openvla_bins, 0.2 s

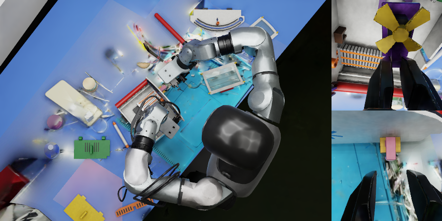R 16 -102 1175, -39 46 80, -62 -77 15, 32. L -55 21 1143, -18 7 98, -60 78 -16, 9. Camera 1206, 0 -18 -98

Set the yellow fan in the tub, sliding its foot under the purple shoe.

128 128 128 128 128 128 101 128 123 132 127 130 138 0
